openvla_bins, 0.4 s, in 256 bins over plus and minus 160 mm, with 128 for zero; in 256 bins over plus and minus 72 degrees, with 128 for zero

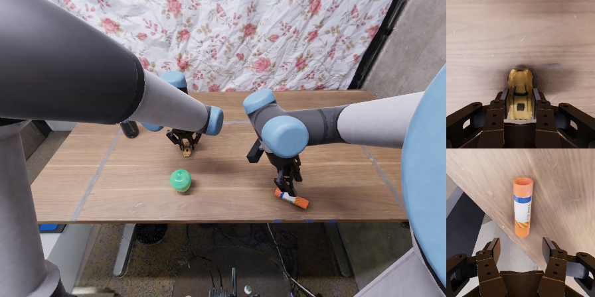R 215 108 624, 46 77 45, 48 -64 60, 52. L -143 -7 831, 2 69 73, 100 -2 -1, 26. Camera 620, -1 -69 -72

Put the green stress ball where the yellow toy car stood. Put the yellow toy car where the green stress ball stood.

131 131 130 128 128 129 155 128 128 128 128 128 128 168
